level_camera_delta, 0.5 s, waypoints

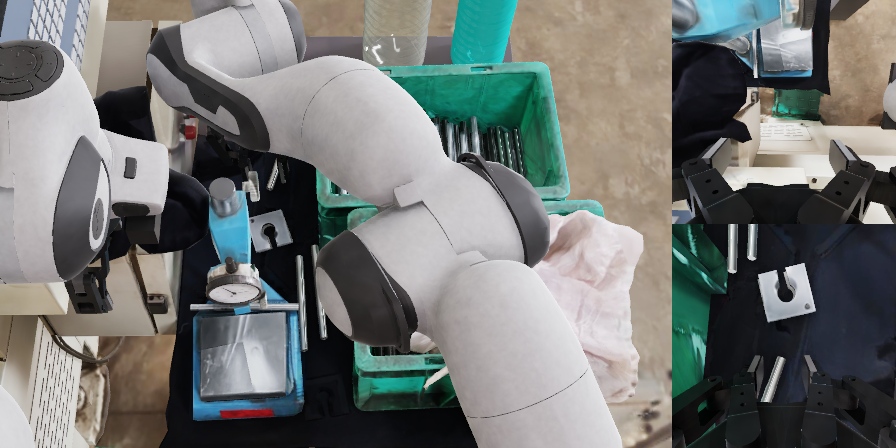R -98 1190 718, 13 93 -33, -99 10 -9, 36. L -235 924 447, 0 100 -1, 1 -1 -100, 85. Camera 1222, 0 88 47, 100 0 0

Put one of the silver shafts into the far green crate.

R501508505502502499464
